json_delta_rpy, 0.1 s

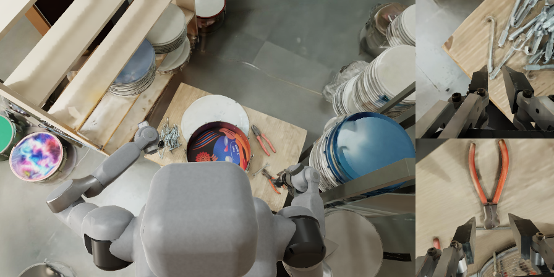R 261 -313 68, 21 17 -96, -66 75 -2, 41. L 410 246 66, 14 6 -99, 40 -92 1, 19. Camera -1 -15 1415, 33 1 -95, -2 -100 -2

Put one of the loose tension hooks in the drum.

{"right": {"grip": 0.47}, "left": {"position": {"x": 2.1, "y": 1.7, "z": -15.0}, "rotation": {"roll": 0.0, "pitch": 0.6, "yaw": -0.6}, "grip": 0.22}}
